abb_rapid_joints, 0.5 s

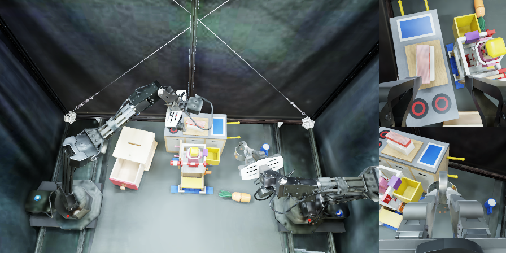R joints 2 -31 33 -49 75 -97, 151 -212 302, 72 26 -64, 33 -95 -3, 11. L joints 39 24 -41 -21 87 49, 271 15 293, -11 -45 -89, -97 24 0, 59. Camera -214 14 1245, 44 -1 -90, 2 -100 2
T_ROB_R: MoveAbsJ [2.0,-31.2,33.0,-48.9,74.8,-97.4], vmax, fine, tool0;
T_ROB_R: g_MoveTo 11.2;
T_ROB_L: MoveAbsJ [38.6,24.4,-41.1,-21.4,87.5,48.9], vmax, fine, tool0;
T_ROB_L: g_MoveTo 58.6;

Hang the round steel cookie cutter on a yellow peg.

T_ROB_R: MoveAbsJ [-16.0,-33.8,34.0,-44.3,67.1,-109.5], vmax, fine, tool0;
T_ROB_R: g_MoveTo 0.0;
T_ROB_L: MoveAbsJ [41.4,29.1,-40.1,-23.6,81.4,51.5], vmax, fine, tool0;
T_ROB_L: g_MoveTo 58.7;
